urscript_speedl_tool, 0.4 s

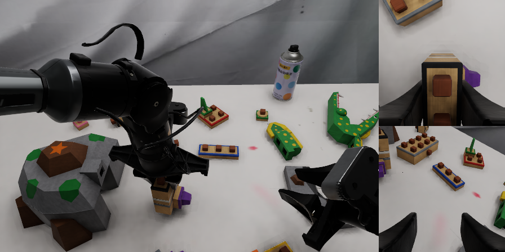R 161 367 242, -57 48 67, 71 -13 70, 43. L -64 386 274, 2 99 14, 98 1 -22, 31. Camera 471, -3 68 73, 100 5 0

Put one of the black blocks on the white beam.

speedl(in_tool([0.000, 0.000, 0.000, 0.00, 0.00, 0.00]), a=5) # right
rq_move(142) # right
speedl(in_tool([-0.011, 0.005, -0.002, 0.10, -0.04, -0.71]), a=5) # left
rq_move(204) # left
